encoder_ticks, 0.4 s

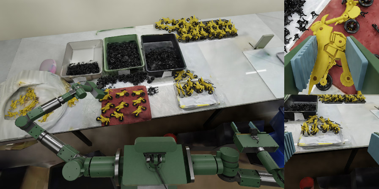R joints 134 10 -29 -139 124 107 58, 179 -473 361, 92 -2 -39, -1 -100 4, 86. L joints -20 34 17 -108 -98 51 -2, 570 341 109, 40 -42 -82, -75 -66 -2, 33. Camera -110 46 1136, 53 0 -85, -2 -100 -1
3578,2159,1713,471,3464,3267,2713,86,1822,2429,2246,817,935,2627,2025,33

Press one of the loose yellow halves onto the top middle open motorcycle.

3578,2159,1713,471,3464,3267,2713,86,1908,2495,2208,936,780,2602,2290,0
